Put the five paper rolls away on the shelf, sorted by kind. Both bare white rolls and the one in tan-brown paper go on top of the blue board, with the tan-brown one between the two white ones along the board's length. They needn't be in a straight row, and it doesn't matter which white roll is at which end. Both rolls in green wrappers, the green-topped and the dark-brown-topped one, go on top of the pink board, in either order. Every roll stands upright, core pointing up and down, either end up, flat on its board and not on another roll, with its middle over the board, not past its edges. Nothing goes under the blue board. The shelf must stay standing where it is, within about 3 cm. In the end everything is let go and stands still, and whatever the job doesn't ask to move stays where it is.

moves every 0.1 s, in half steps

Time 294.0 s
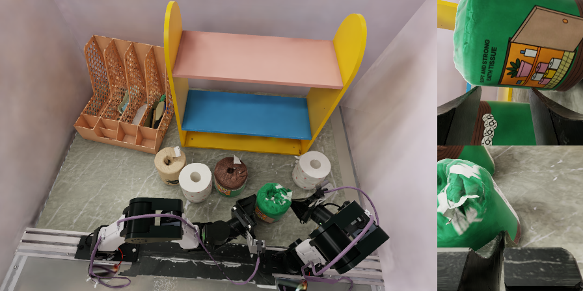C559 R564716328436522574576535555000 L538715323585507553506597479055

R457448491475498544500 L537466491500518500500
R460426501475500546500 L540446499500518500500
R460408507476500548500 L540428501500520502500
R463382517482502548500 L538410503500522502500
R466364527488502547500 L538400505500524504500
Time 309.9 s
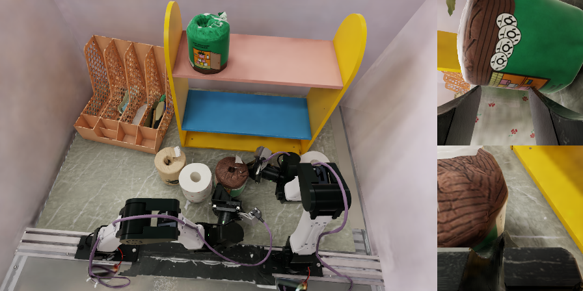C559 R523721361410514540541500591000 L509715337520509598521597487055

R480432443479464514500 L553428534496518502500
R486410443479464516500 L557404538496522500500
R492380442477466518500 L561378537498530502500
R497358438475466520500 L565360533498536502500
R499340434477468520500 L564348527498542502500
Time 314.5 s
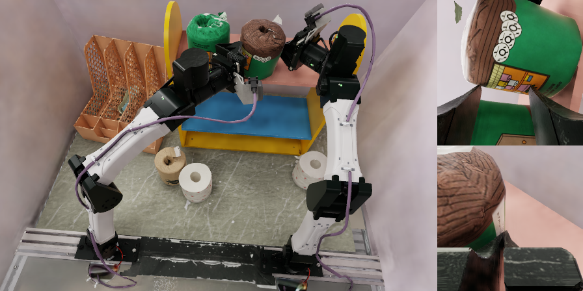C559 R541619406432501573573501568000 L519614389576500565513598484055

R431474417504466504500 L533546485496518502500
R434486419498466504500 L533554487494516504500
R434486423496466504500 L535554489492516505500
R432484423494466504500 L535552489492516507500
R434482425492466505500 L535550491492516507500
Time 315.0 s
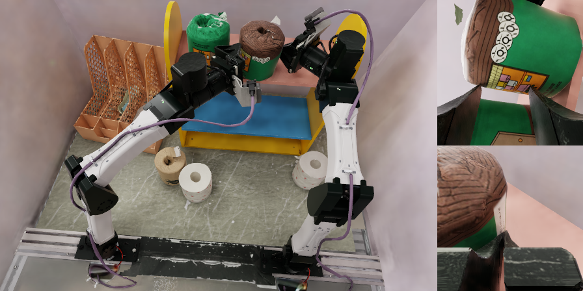C559 R541620406432499573573498568000 L518615389576498565515598486055

R432480425492466505500 L535550489490516507500
R434480425492466505500 L535548489490516507500
R434480425492466505500 L537550489491516509500
R434480425492466505500 L535548489490516507500
R434480425492466505500 L535548489490516507500
R464486455492484503500 L516530495491506509500
R495492484490500501500 L494512498489496509500
R501490486490498499500 L484502497490496507500
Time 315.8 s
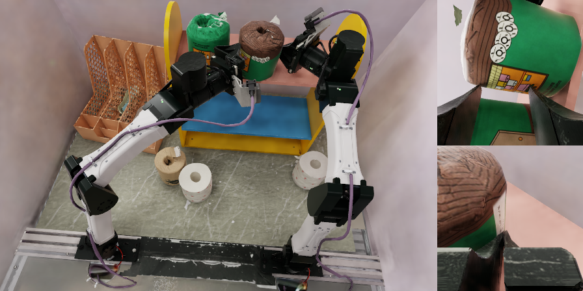C559 R541620405432500573573499568000 L518614388576500565514598485055

R509488489492496499500 L478494496494494504500
R527488480496496498500 L467492484498498500500
R544486467500494498500 L456482469500500498500
R556480448504494498500 L443482458
R569476435506498498500 L438472453
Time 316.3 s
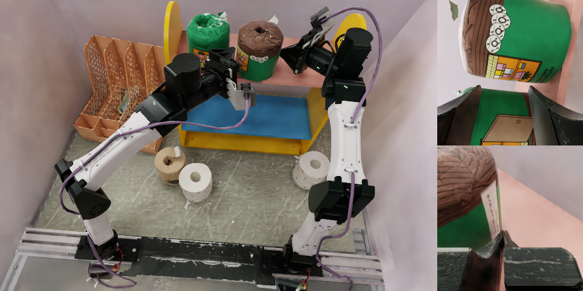C559 R546621404429502571571503571000 L513615385576503565511598483055

R568474413504498498500 L440474452502500496500
R558462391508496497500 L446484456
R553452376510494497500 L451500460496498500500
R552458370508494497500 L451512460494498504500
R561456381515500491500 L443506458494490498500
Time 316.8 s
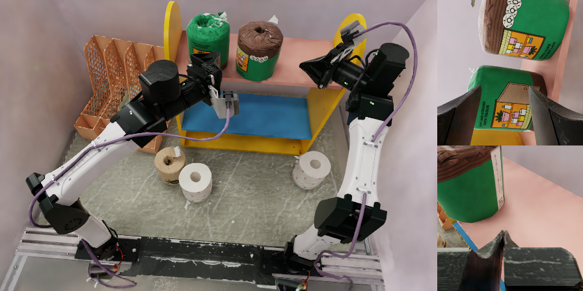C559 R559619388429502571571503571000 L504612376576502565512598483055

R566460395519506487500 L431502459492484495500
R526498414519510485500 L431536443487476493500
R482534427517510485500 L438570426481470493500
R443570436515506485500 L443616410478468498500
R429574443519506485500 L441630410478466500500
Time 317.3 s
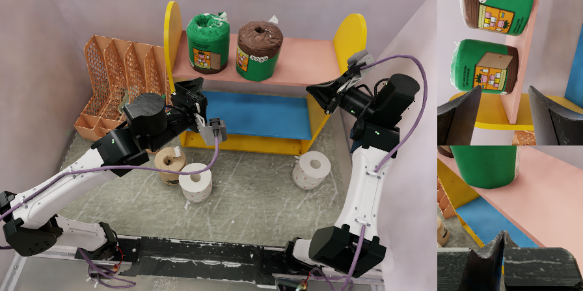C559 R559628373431502572572498569000 L494623361569508572512597478055

R438580455523508482500 L430636421482462497500
R449586464523512482500 L422632428488458497500
R450594476521512484500 L417632436492456495500
R447600484519510485500 L413634442495454492500
R433614493511502487500 L410640455499452490500
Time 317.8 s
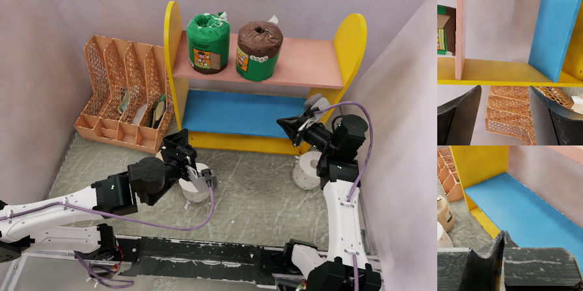C559 R544653365429506570569493572000 L483652344556516581511596474055

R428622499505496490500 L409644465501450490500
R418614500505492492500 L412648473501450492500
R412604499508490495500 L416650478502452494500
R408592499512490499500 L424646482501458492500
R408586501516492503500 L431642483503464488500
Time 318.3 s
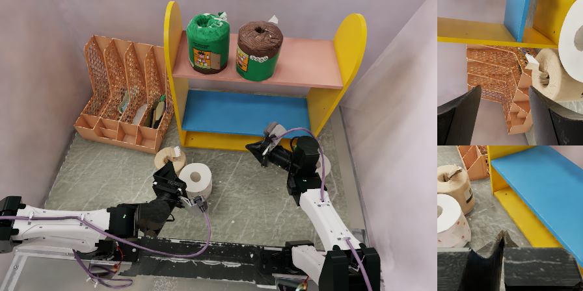C559 R523682359419513558558496581000 L469683337537517591511597477055

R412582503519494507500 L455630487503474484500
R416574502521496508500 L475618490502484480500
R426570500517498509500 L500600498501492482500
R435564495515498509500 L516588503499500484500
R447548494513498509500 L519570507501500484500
